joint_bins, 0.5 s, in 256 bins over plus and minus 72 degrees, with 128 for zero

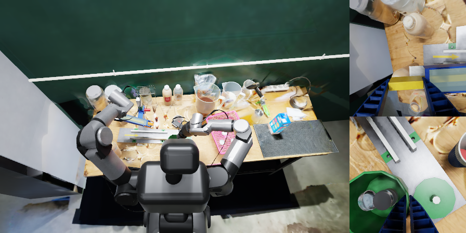R joints -93 -60 89 -113 95 -47 114, 375 -33 120, 18 38 -91, 80 -59 -9, 5. L joints 18 160 19 -98 -61 -61 -114, 443 376 336, 28 42 -86, -5 -89 -45, 55. Camera -181 -18 1344, 51 1 -86, -1 -100 -2

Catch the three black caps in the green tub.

145 103 129 105 145 134 108 0 128 128 128 128 128 128 128 96
